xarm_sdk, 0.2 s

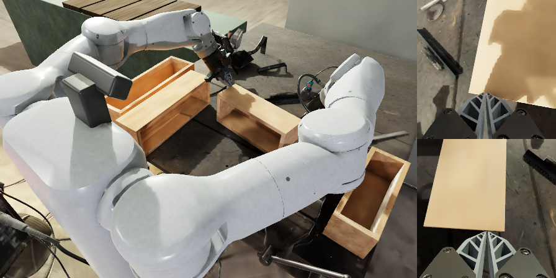R 605 -129 129, 15 42 -89, 99 -5 15, 0. L 635 180 124, 30 -45 -84, -95 -7 -31, 0. Camera -103 -355 706, 55 48 -68, 66 -76 0
right.set_servo_cartesian([605.1, -129.5, 129.4, 170.8, -25.3, 91.0])
right.set_gripper_position(0)
left.set_servo_cartesian([635.2, 180.0, 123.8, -160.0, -26.5, -95.1])
left.set_gripper_position(0)

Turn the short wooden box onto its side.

right.set_servo_cartesian([606.8, -119.3, 129.6, 170.7, -26.1, 92.0])
left.set_servo_cartesian([635.8, 168.8, 122.6, -159.3, -27.2, -96.5])
